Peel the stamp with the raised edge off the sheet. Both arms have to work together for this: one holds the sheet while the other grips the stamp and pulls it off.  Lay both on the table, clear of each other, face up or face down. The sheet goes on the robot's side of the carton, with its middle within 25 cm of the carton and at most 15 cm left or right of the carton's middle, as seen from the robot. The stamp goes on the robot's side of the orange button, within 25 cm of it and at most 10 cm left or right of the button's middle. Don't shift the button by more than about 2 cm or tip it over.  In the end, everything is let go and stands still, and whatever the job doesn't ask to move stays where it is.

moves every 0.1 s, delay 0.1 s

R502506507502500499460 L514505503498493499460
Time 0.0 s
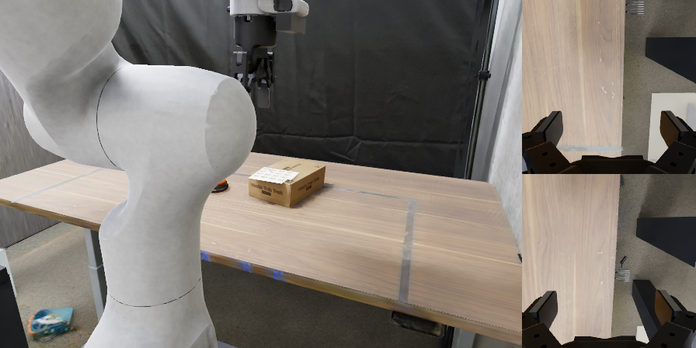C520 R494534425498600497463496407085e450447317 L384533475498600502460501408085e336447367

R503512514504500498460 L528510506496486497460
R503513514504500498460 L529511506496486497460
R503519516505500498470 L537515509495483497460
R502523518505500498479 L542517510494480497460
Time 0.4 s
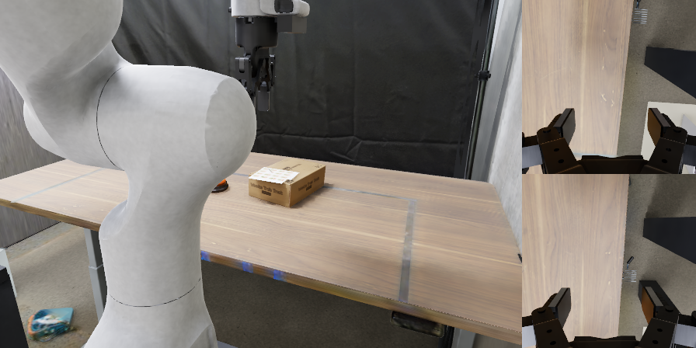C520 R495534428499600501463500407058e451447318 L388534476500600500469500405060e338446370

R501521515505500498489 L536514509495483497460
R500522517505501498500 L540515510494482497468
R500523519506501498500 L543516511494480496477
R499520516505501498500 L536513509495483497485
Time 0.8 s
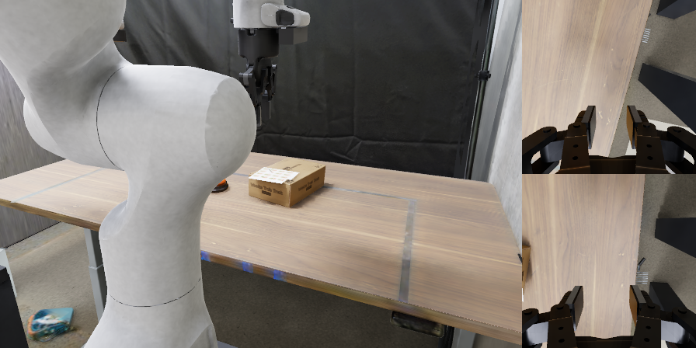C520 R497538433502600506464506407042e452446320 L398538478504600496486497401025e342443377

R498522517505501499500 L540515510494482497494
R498523519505502498500 L543517510494479496500
R497520516505502499500 L537514509495483496500
R497522518505502499500 L540516510494481496500
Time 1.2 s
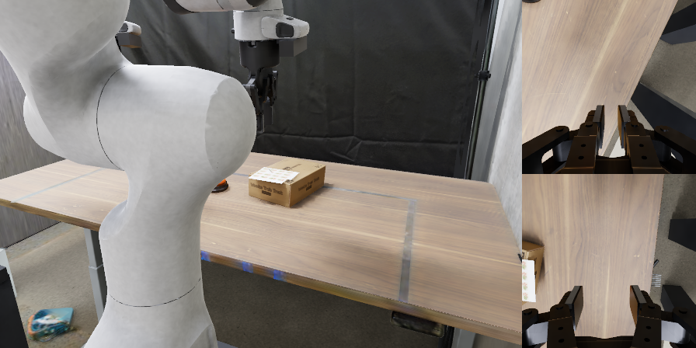C520 R498543438505599512464513408042e453444324 L410542481509599493506492400014e347441386

R498523519506502499500 L543517510493479496500
R497520516505502499500 L537514509494483497500
R497522517505502500500 L540516509494482497500
R497523519506502500500 L544517510494480496500
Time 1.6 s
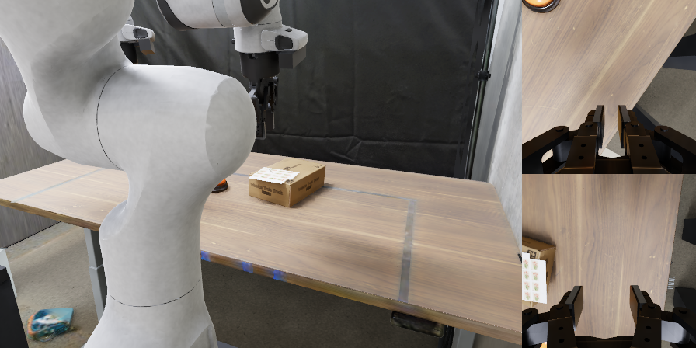C520 R499547443507598517464519408042e455443329 L419545483513599490522487403014e351440394

R496520517505502500500 L537514508495483496500
R496522518506502500500 L540516509494481496500
R496524520506502500500 L543517510494479496500
R496521516505502500500 L537514509495483497500
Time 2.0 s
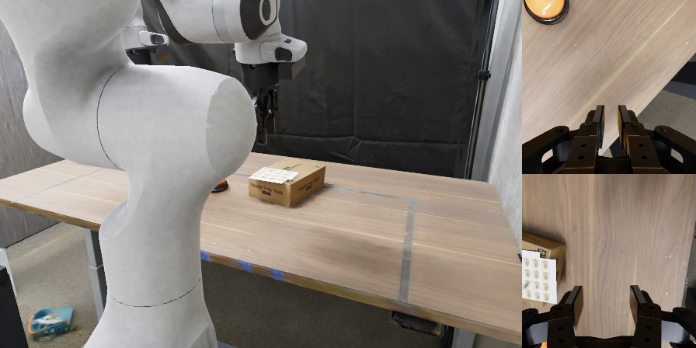C520 R500551448509597523464525410042e457441334 L429549485519597488538482409014e355440401

R496523517506502500500 L541516509494482497500
R497523519507502500500 L544517510493479496500
R496520516506502500500 L538515508494482496500
R496522517505502500500 L541517509494481496500
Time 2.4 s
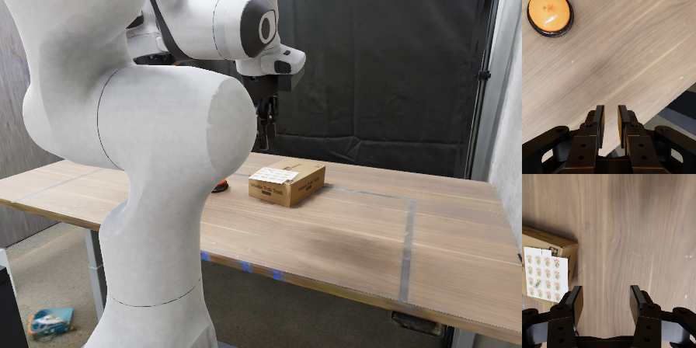C520 R500555453510595528465530411042e459440339 L438552487524596488551477417014e359440407

R497523519506502500500 L544518510494480496500
R496520516505502500500 L537515508495483496500
R497523517506502500500 L541516509494482496500
R497524518506502500500 L544517510493479496500
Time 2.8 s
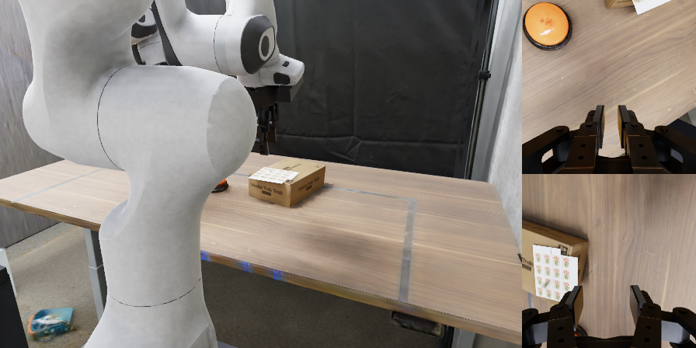C520 R501559458512593534465536413042e462440347 L449556489530595488564471429014e364442415

R497521515505502501500 L537515509494482496500
R497523517505502501500 L541517509494481496500
R497523520506502500500 L544518510494479496500
R497519517506501500500 L537515508495483496500
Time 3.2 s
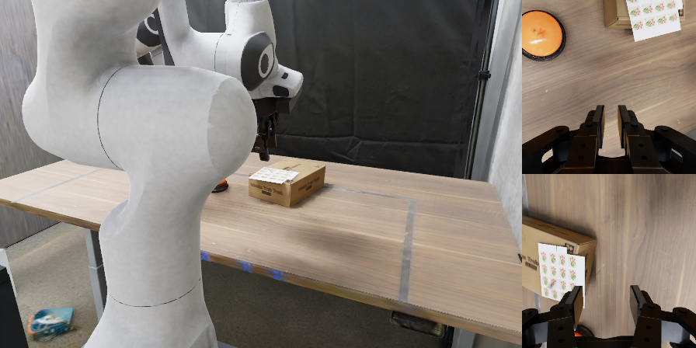C520 R501563463513591539465541416042e464440354 L459559492535593490575466444014e368445421

R498521519506501500500 L541517508494482496500
R499522522506502500500 L544518510493479495500
R500519519505501500500 L537515509494482496500
R500521522506501500500 L541517509494481496500
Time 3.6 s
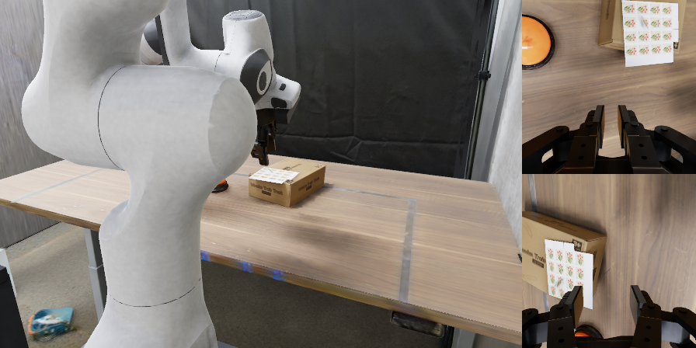C520 R501567466514589544466546418042e467440361 L468562494539592492582461457014e372447425

R500522524507501501500 L544519510494479496500
R499520521506501501500 L537516509495483496500
R500521521505501501500 L539517509494482496500
R501521520505501501500 L537517509494482496500
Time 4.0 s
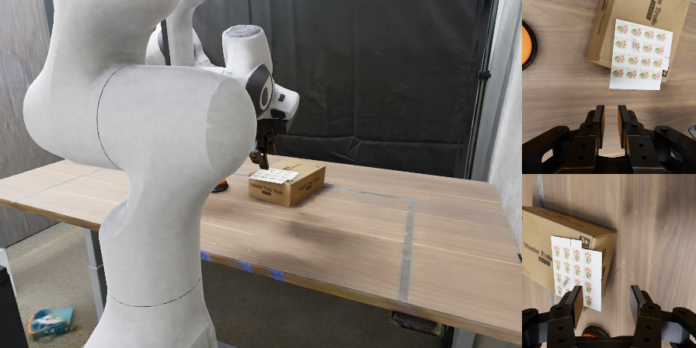C520 R501571471515586549466551421042e470442369 L477566495543590495586457473014e377451430

R500519521505501500500 L536516510495482496500
R500516516504501500500 L528513508496487497500
R499515515504501500500 L524512508496489497500
R500513513503501500500 L521511508497489498500
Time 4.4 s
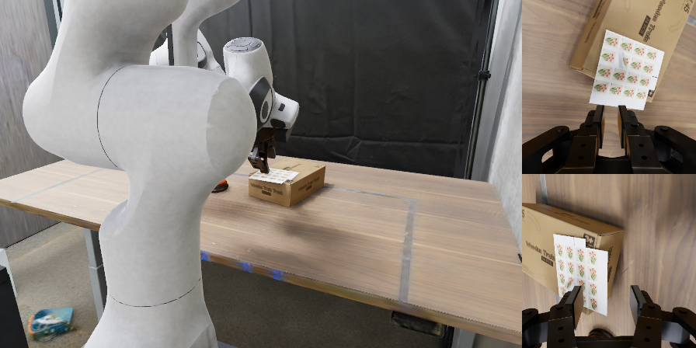C520 R501574475515584552465554423042e473445377 L486569497546589497588454487014e382455434

R501512512503501500500 L519510509497489498500
R501511511 L518510507498491498500
R501511510503501500500 L517510505498492498500
R500510509 L515509505498492498500
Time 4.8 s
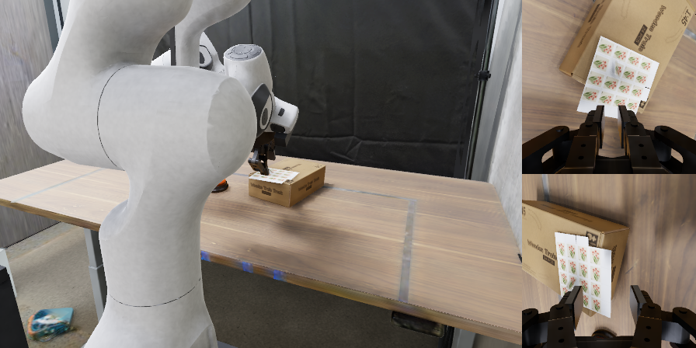C520 R502576478515582554465556425042e474447381 L491570498548588499588452495014e385457435

R500510509 L514509505498492498500
R500510508502501500500 L514509505498493499500
R499509508 L512508505498494499500
R499508506 L510507505499495499500
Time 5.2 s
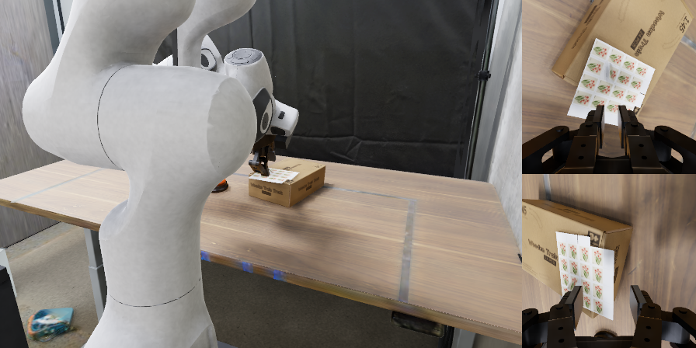C520 R502577479515582555465557425042e475448383 L493571499549587500587451500014e387459436

R499507505 L507506504499496499500
R500506504 L505506503499497499500
R500505504 L504506503499497499500
R500505503 L504505503
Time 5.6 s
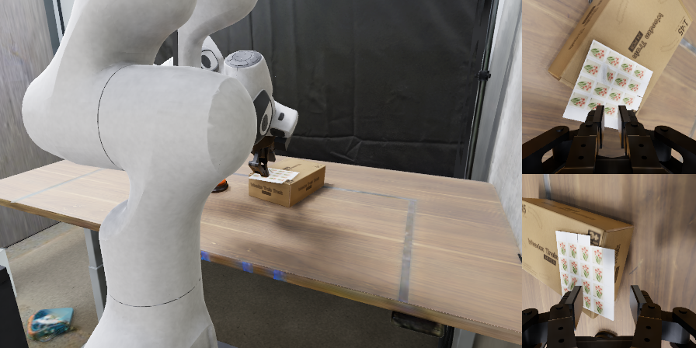C520 R502578480515582556465557426042e476448384 L494572499549587501587451501014e388459437

R500505503 L504505502
R500504502 L503504501
R501503501 L502502500
hold
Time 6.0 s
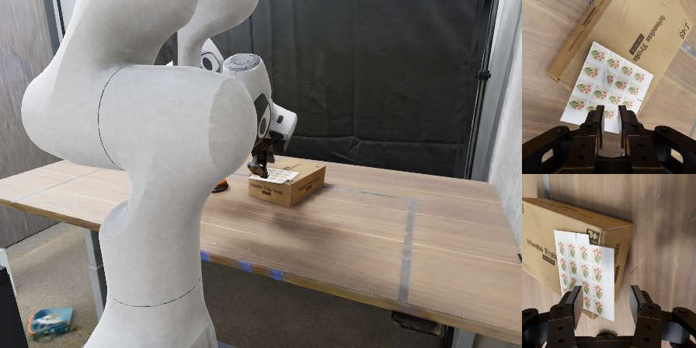C520 R501579481516581556464558427042e476449386 L495573500550587501587450504014e388460437

hold
R501498499
R501498499
hold
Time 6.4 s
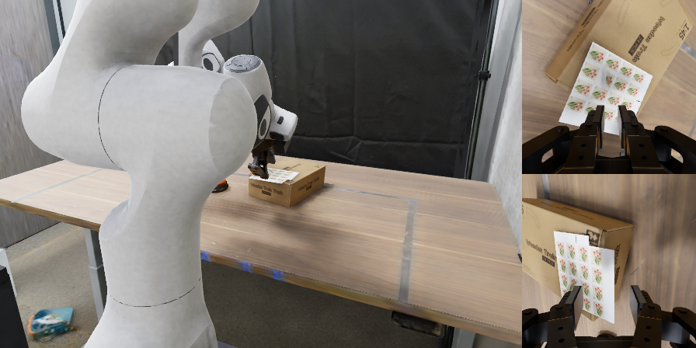C520 R502580481516581556464558427042e476450386 L495573500550587501587450504014e389461437

hold
hold
hold
hold
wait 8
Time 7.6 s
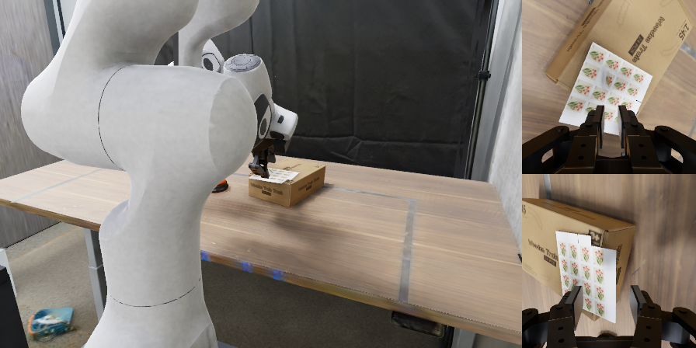C520 R502579481516581557465558427042e476449386 L495573500550587501587450504014e389461437

R499501498
R499501498
R500511505
R501520511500501500500
R502522512
R503526517
R505526520
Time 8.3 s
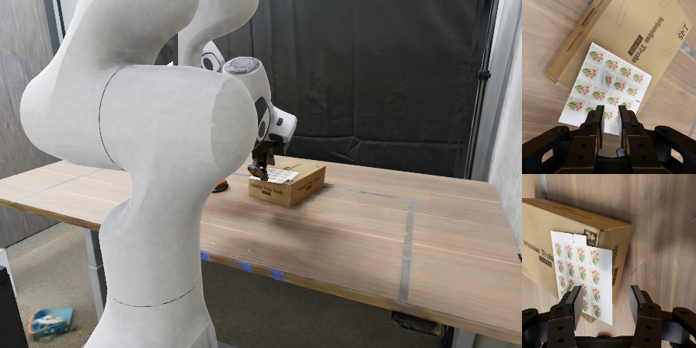C520 R501581481516582556464557426042e476451388 L495573500550587502587450504014e389460437

R506522519
R506521519
R506519518
R505518517
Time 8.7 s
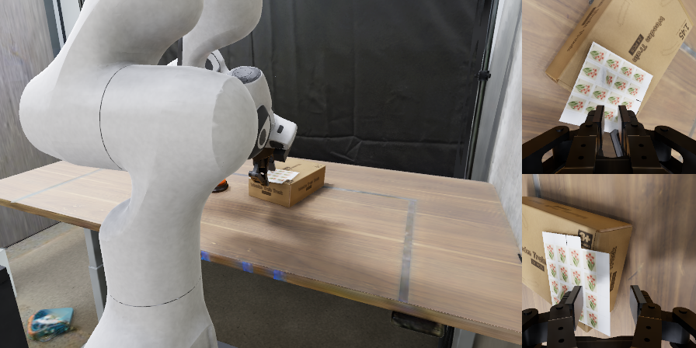C520 R502586484516582555464557426042e477454393 L495573500550587501587450504014e389460437

R505515515
R504511512
R503509510
R503507509
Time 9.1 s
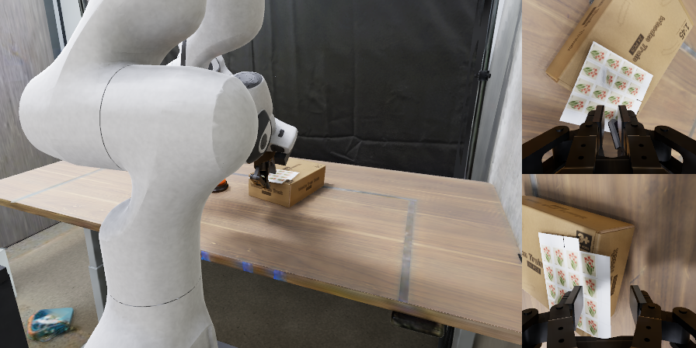C520 R503588486516582555464557426042e478456396 L495573500550587501587450504014e389460437

R503506509
R503506508502501499460
R502507507501501499460
R501506505501500499461
